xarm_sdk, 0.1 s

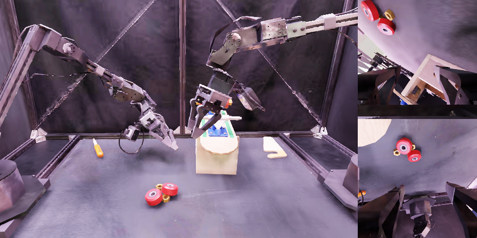R 38 -14 198, -12 38 -92, -99 -6 11, 57. L 201 39 77, -63 -48 -61, 77 -29 -56, 55. Camera -467 43 409, 94 -4 -34, -4 -100 0
right.set_servo_cartesian([37.9, -14.0, 197.6, 173.2, 22.6, -89.3])
right.set_gripper_position(839)
left.set_servo_cartesian([200.8, 39.4, 77.2, -137.3, 33.9, 96.5])
left.set_gripper_position(814)

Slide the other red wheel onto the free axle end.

right.set_servo_cartesian([32.9, -6.8, 194.0, 173.8, 23.6, -88.0])
right.set_gripper_position(846)
left.set_servo_cartesian([158.5, 66.1, 86.6, -163.1, 33.1, 57.8])
left.set_gripper_position(850)
